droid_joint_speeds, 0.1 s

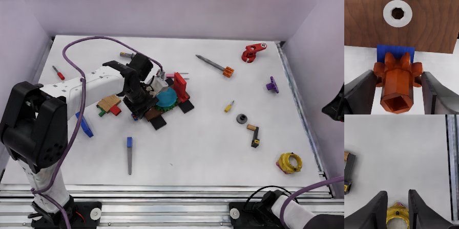R joints -41 69 74 -55 -25 -28, 258 -451 248, 71 -5 -70, -7 -100 1, 18. L joints -29 116 84 -45 5 22, 348 109 40, 16 -19 -97, -78 -62 0, 40. Camera -2 3 704, 46 -3 -89, 0 -100 3

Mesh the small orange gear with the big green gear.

[0.00, 0.00, 0.00, 0.00, 0.00, 0.00, 0.78, -0.01, -0.07, 0.18, -0.24, 0.00, -0.01, 1.00]
